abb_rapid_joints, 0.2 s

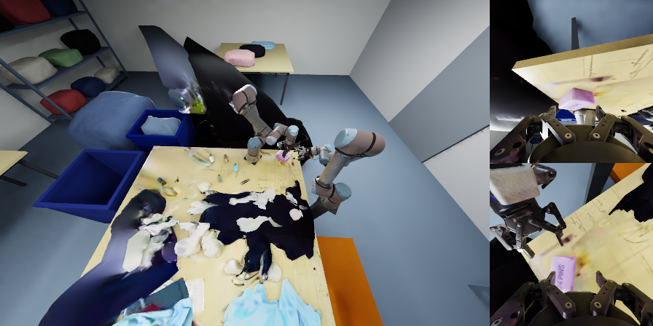R joints 180 -116 143 -119 -88 181, -144 -113 118, -4 4 -100, 100 -1 -4, 88. L joints -72 -75 141 -152 -34 -95, -224 -61 70, 30 -77 -56, 93 36 0, 88. Camera 751 66 1152, -46 -34 -82, -59 80 0
T_ROB_R: MoveAbsJ [180.4,-115.8,142.7,-119.4,-88.1,181.5], vmax, fine, tool0;
T_ROB_R: g_MoveTo 87.5;
T_ROB_L: MoveAbsJ [-71.6,-75.4,141.3,-151.5,-34.4,-94.5], vmax, fine, tool0;
T_ROB_L: g_MoveTo 87.6;

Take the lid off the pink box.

T_ROB_R: MoveAbsJ [190.9,-114.9,145.2,-121.4,-89.8,198.8], vmax, fine, tool0;
